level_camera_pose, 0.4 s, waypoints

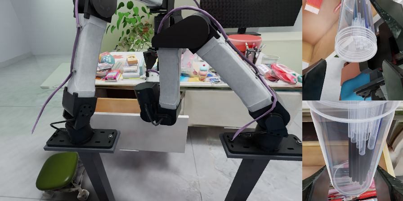R 8 362 593, 15 5 99, 99 -1 -15, 51. L 5 241 600, -1 100 -1, 56 -1 -83, 71. Camera 819, -2 54 84, 100 4 0
R502591398515505599599499485051 L501560400499600499556499417071

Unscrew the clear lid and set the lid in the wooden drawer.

R502591398515505599599499485036 L502562400501600499528499404070
